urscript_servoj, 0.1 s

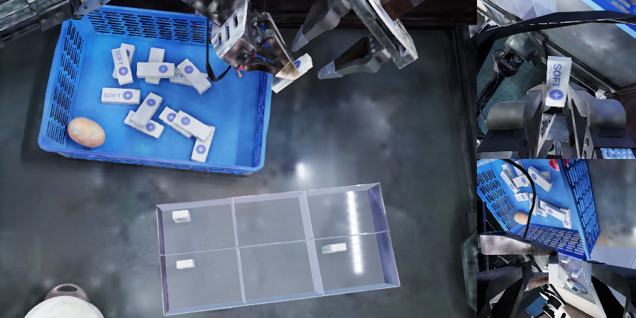R joints -60 8 13 52 67 28, 274 -121 187, -25 69 -68, -41 -71 -58, 49. L joints 42 37 -21 -66 59 50, 262 -94 180, -34 -81 -48, 81 0 -58, 19. Camera 1 0 729, 24 -4 -97, -1 -100 4
servoj([-1.0509, 0.1471, 0.2317, 0.9085, 1.1776, 0.4948]) # right
rq_move(55) # right
servoj([0.7326, 0.6401, -0.3671, -1.1452, 1.0337, 0.8745]) # left
rq_move(176) # left

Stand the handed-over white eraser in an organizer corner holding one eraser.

servoj([-1.0394, 0.1496, 0.2461, 0.9175, 1.1517, 0.4940]) # right
rq_move(134) # right
rq_move(255) # left
